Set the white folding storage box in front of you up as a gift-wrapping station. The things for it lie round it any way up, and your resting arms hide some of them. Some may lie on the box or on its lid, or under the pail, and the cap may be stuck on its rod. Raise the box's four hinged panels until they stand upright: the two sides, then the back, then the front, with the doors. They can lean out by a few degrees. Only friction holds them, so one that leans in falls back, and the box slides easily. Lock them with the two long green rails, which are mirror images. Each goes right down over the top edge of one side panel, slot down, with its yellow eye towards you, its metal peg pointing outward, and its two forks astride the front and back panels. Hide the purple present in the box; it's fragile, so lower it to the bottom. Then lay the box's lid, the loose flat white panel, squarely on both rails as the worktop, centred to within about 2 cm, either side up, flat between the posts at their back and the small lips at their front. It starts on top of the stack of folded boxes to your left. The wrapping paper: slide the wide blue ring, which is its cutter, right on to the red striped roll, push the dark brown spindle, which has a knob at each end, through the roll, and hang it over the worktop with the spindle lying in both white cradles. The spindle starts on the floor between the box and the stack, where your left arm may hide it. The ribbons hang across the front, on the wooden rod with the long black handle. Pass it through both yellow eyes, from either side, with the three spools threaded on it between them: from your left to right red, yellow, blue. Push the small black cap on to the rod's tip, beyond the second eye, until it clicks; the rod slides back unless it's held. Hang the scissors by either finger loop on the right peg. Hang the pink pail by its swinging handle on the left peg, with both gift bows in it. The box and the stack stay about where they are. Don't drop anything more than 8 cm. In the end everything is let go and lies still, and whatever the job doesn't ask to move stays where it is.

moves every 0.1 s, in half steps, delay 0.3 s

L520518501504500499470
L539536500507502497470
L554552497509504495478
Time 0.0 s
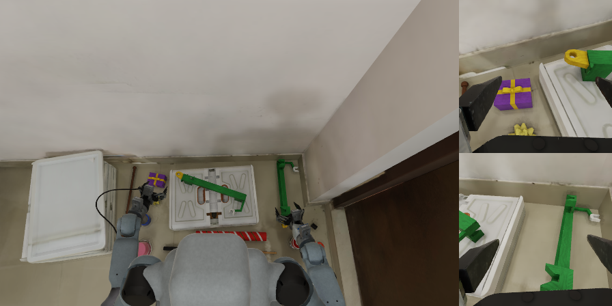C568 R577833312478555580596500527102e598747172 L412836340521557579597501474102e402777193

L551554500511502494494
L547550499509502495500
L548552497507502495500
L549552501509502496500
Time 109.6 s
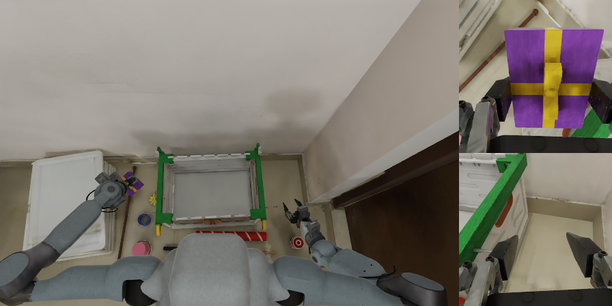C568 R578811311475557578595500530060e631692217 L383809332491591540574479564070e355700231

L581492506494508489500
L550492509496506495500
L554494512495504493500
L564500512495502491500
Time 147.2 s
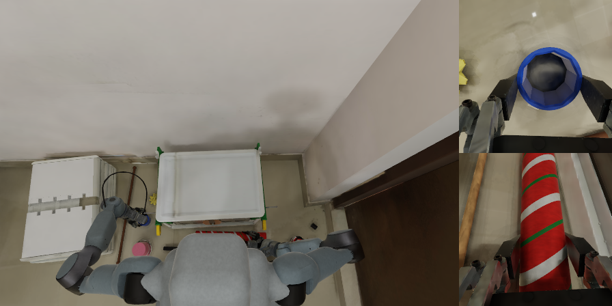C568 R525886276435569532501459591050e617755254 L383885297521597493467501406064e368758231

R517378472518502508490 L475426520510500469490
R521382471520502507490e541420438 L474436516510498469490
R524384472520502507490e534418438 L488428492508490469490
R525384471520502507490 L498416471504484471490
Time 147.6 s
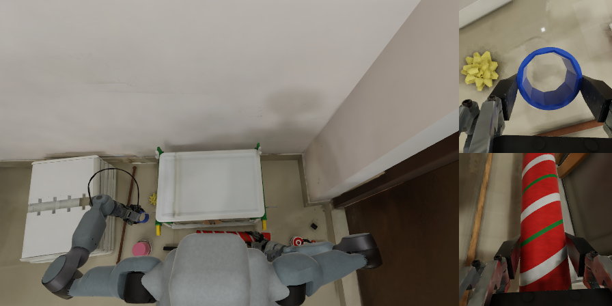C568 R528867274434565537503452588050e625742249 L383869300536593497466510406064e363748229

R524384474520504507490 L509408452500484472490
R525384469518504508490 L520406445500484472490
R525386469518502508490 L521408437500484472490
R527386470519502506490 L525392441502480467490e568594340
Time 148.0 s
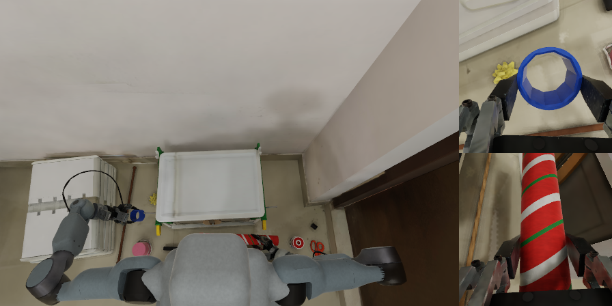C568 R534843269432555548505439579050e632725238 L383852298557582506479522405064e359738224

R527386475520502507490 L513374444506472464490e553528364
R525386482522502507490 L505380447506476470490e529468401
R509408529524496508490 L517398449503480473490
R495428572525490510490 L525402448502482471490
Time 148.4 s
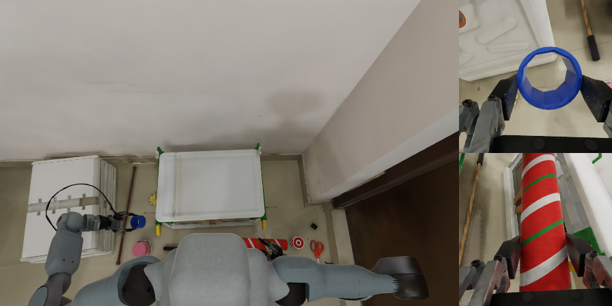C568 R539823264430546555508429570050e634709231 L390838288570570511492523403064e363740208

R487454590524488508490 L533424468502488476490e511452455
R485476578519490504490e502512510 L540444487501492480490e503458475
R485486572514490503490e504522516 L547448493500494483490
R489490549510492503490 L533464496499496487490
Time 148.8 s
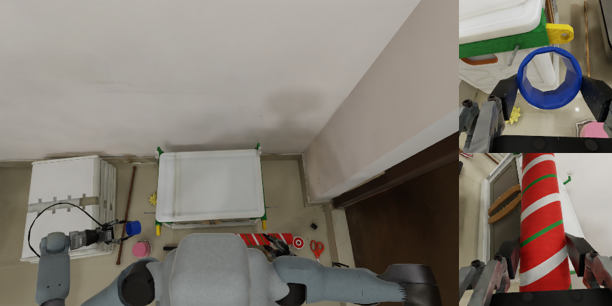C568 R541803270425531559511418556050e633697227 L393813278582550527516526405064e370734189

R491492550510492503490 L540472509502498489490
R487490561512490504490 L552472519502498489490
R486484576517490504490 L562470522503498486490
R490490553510494503490 L544476515503498490490
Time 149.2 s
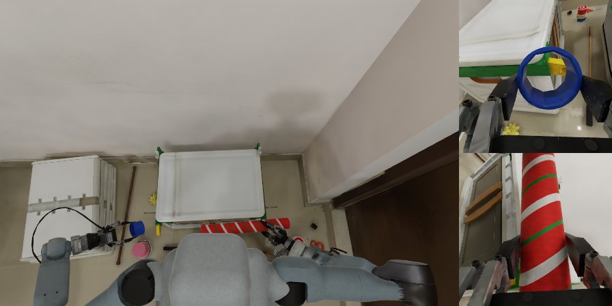C568 R539800283421524556509414549050e633700228 L401804277586540532523524406064e371729184

R490490553510494503490 L544478515502498489490
R487488561512492504490 L553474523501498487490
R485484574515490505490 L563470525503500486490
R492490552510492503490 L545476517503500490490
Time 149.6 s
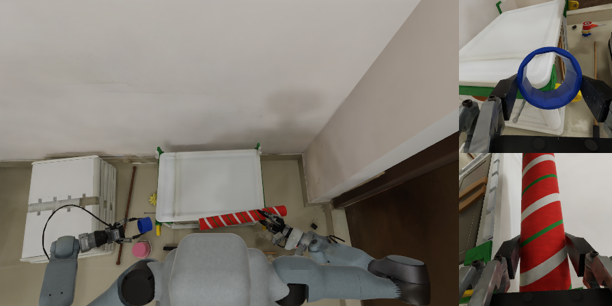C568 R536798294417518553508410543050e634706230 L411799281588533534527523407064e372730183

R493490554511494502490 L544476515503498490490
R489490562512492504490 L553472521504498488490
R485486574515490505490 L563468521503500486490e514534497
R493492554511494502490 L544478515502500489490e516534496
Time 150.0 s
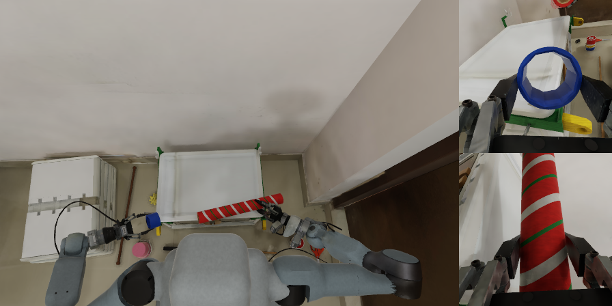C568 R533796306414512549508407536050e633713234 L421794285590525536531522407064e373732183

R493492554511494502490 L545476517502498489490
R488490560511490502490 L553474523502498489490
R486484576514490503490 L562468523503500486490
R493488556511494502490 L544476515503500490490e518536497
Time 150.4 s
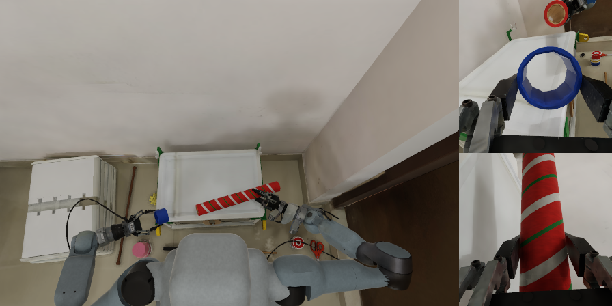C568 R531794318411505545509405529050e632721239 L431789289591517538534520408064e375737182

R496492546510496503490e488536519 L544476515503500490490e526542495
R494492545508494503490e487536522 L553472521504498488490
R492492548508494503490 L555470520504498488490
R496494540507496502490 L544478515502500489490
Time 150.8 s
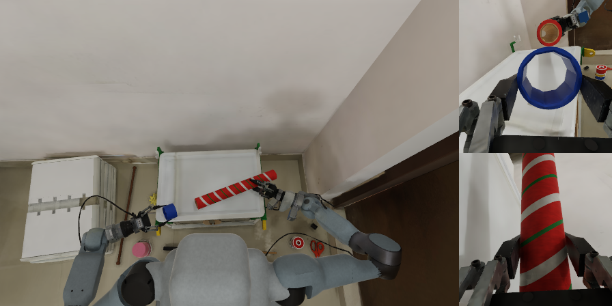C568 R528792329408500540509403522050e630729246 L440784293591509539537518409064e377742182

R500494523 L524486508502500495490e517530500
R501496508 L520488507502500495490e522530496
L521486509502500495490
R500496500 L522488509502500495490
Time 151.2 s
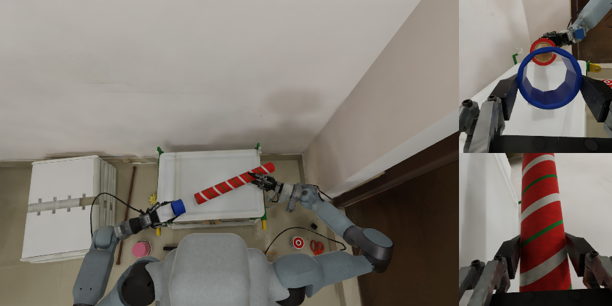C568 R527791337407497536510402518050e628734250 L449780297591502541540517410064e380747183

R500496500e501490513 L519490506
R500496500e501488515 L517492504500500496490
L513490506e515520501
L513492506e517522500
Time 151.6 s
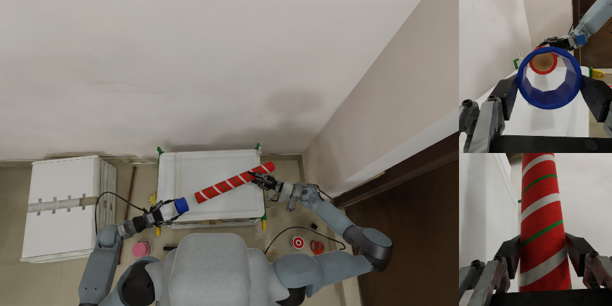C568 R527791337407497536510402517050e628734250 L453778298591499542541517410064e383751182

R503496501 L513490506503500497490
R503496501 L512492504
L507496502
hold
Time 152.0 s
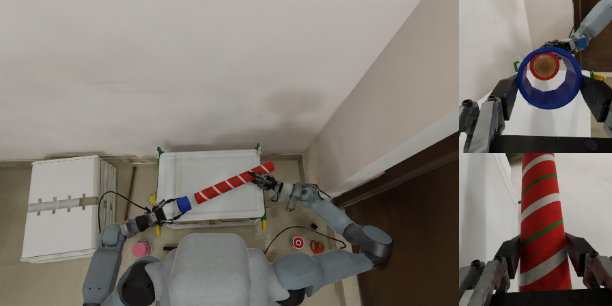C568 R526791337407497536510402517050e628733252 L456777299591497542542516411064e385754182

hold
hold
hold
L514502508
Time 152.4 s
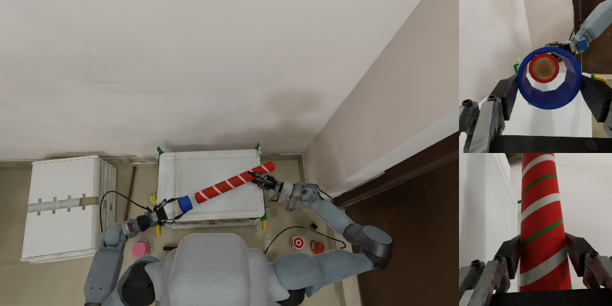C568 R527791337407497536510402517050e628733252 L457776300591496542542516411064e386755182

L527506515499502503490
L529504515
L525502514
L521504511
L518502508
L518502508
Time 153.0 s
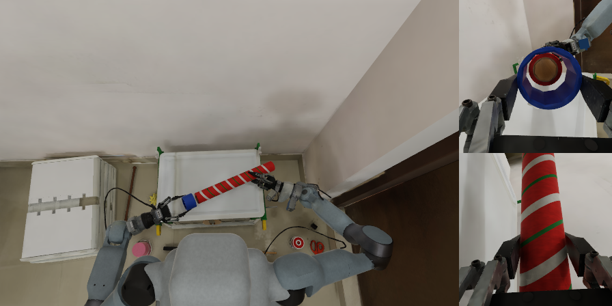C568 R527791337407497536510402517050e628733252 L461777302591497541541516410064e385758185

L518502508
L528504513
L537506518
L539506519
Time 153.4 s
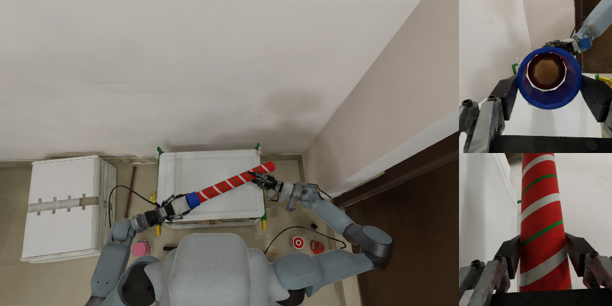C568 R527791337407497536510402517050e628733252 L465778304591497541541516410064e386760187

L536506516
L530504512
L518502508
L514502508
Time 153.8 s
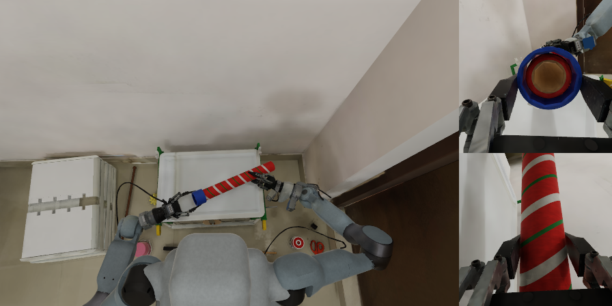C568 R527791337407497536510402517050e628733252 L472779308591497541541516410064e387764191

L514504508
L514504508
L514504508
L513504506
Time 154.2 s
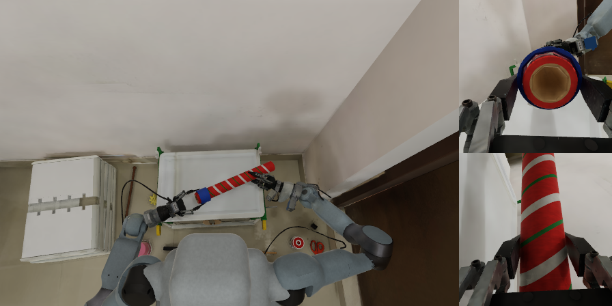C568 R527791337407497536510402517050e628733252 L476780310591497541541516410064e389767193

L513504506
L510504505
L505502502
hold
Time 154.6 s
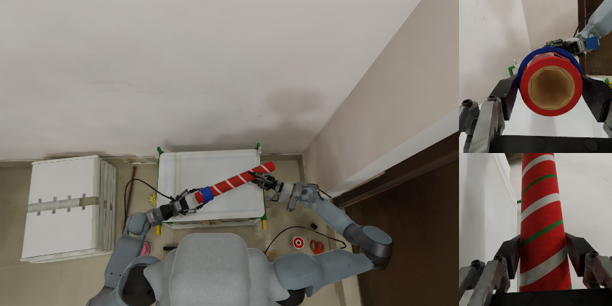C568 R527791337407497536510402517050e628733252 L479780311591497541541516410064e389769194

hold
hold
L500502500498500501522
L498502501498500501522
L498500501500500500519
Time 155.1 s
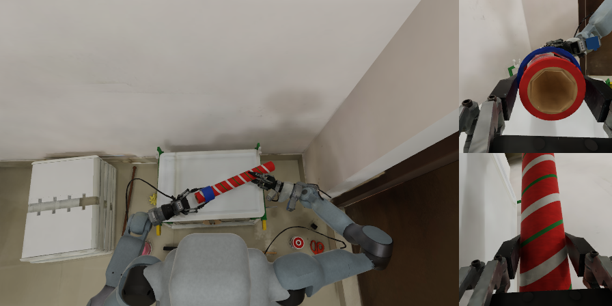C568 R527791337407497536510402517050e628733252 L480780311591497541541516410064e390770195

L500500500500500500507
hold
hold
hold
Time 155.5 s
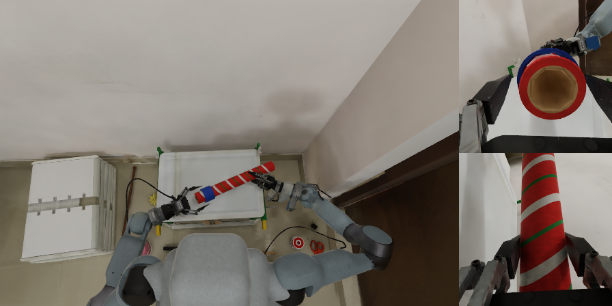C568 R527791337407497536510402517050e628733252 L480781311591497541541515410084e390769195

hold
L472494487
L446490476
L451494478
L452494475
L443490468
L434490467
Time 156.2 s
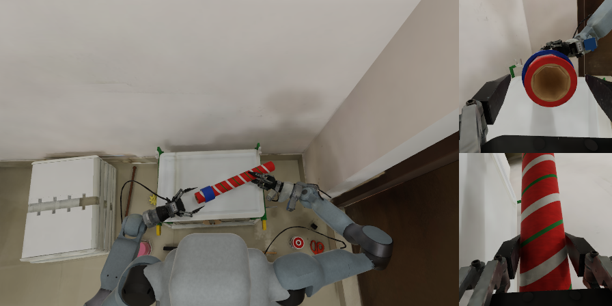C568 R527791337407497536510402517050e628733252 L474779309591497541541515410084e388765192

L453496477
L452506480496496506460
L442510471494494507460
L434514467494494507461
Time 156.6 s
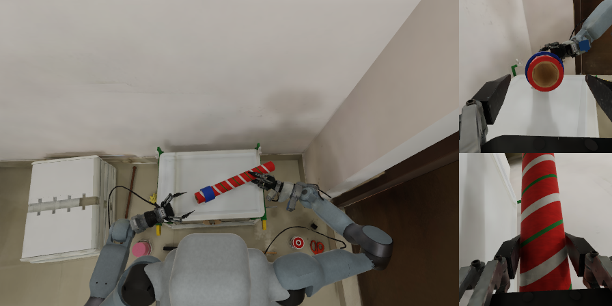C568 R527791337407497536510402517050e628733252 L463776303591497541541515410084e385758186

L453512477495494504480
L456524480490490508492
L450536476487486511500
L444542472486482514500
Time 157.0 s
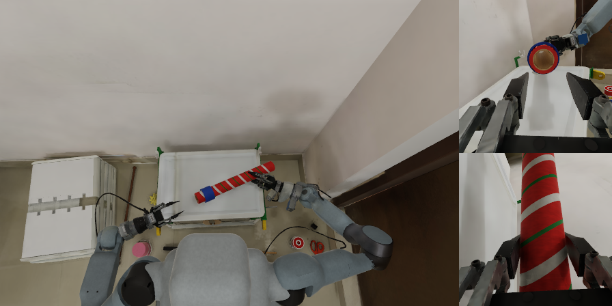C568 R527791337407497536510402517050e628733252 L452778298590501544544514411041e385751179

L465526481490488508500
L465526481490490508500
L453534477487486511500
L444542472484482515500
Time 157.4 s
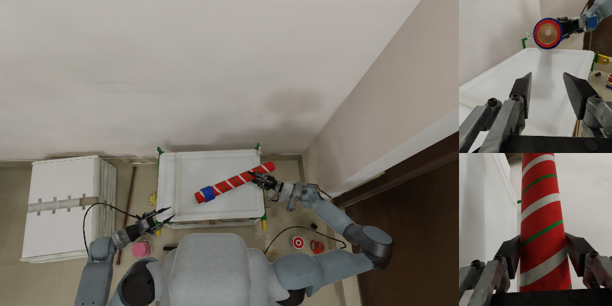C568 R527791337407497536510402517050e628733252 L443785293584511552551510415037e389744171

L465526481490490508500
L467524480490490508500
L453536477487486511500
L444544472486482514500
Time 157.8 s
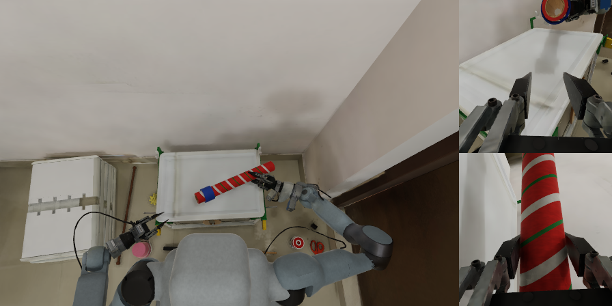C568 R527791337407497536510402517050e628733252 L435791289578522559559507419037e393739165

L463526482490488508500
L462526480490488508500
L451536478487486511500
L444544470483482513500
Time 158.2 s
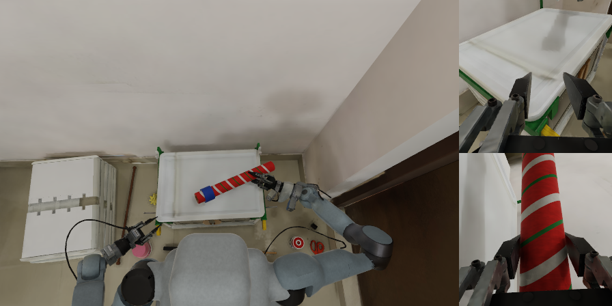C568 R527791337407497536510402517050e628733252 L426798285570532563565506425037e397735161

L463526482490488508500
L464526479490490508500
L452536475487486511500
L441544469484482515500
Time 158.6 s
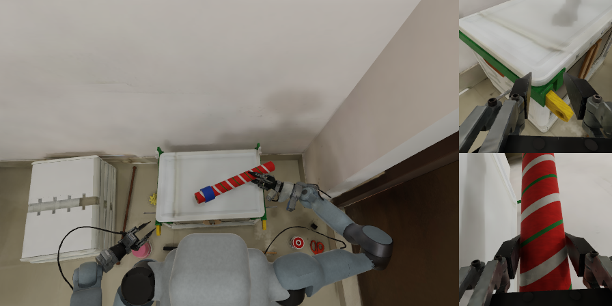C568 R527791337407497536510402517050e628733252 L418804281561542567572504431037e401731158

L464526479490488508500
L465524481490488508500
L450536476487486511500
L444540470485484512500
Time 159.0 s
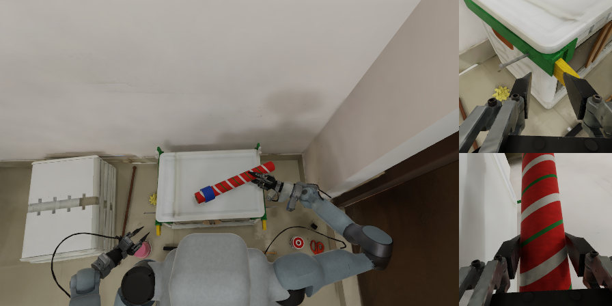C568 R527791337407497536510402517050e628733252 L409811277551552568578504438037e404728155

L465526481490488508500e514500492
L464526479490488508500e517500494
L453534477487486511500
L444540472486484514500
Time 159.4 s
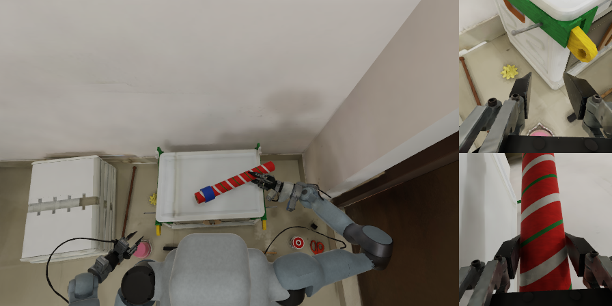C568 R527791337407497536510402517050e628733252 L401818273541561568583505445037e406726154

L465524481490490508500
L466526479490488508500
L454538475487484511500
L450544470485482512500
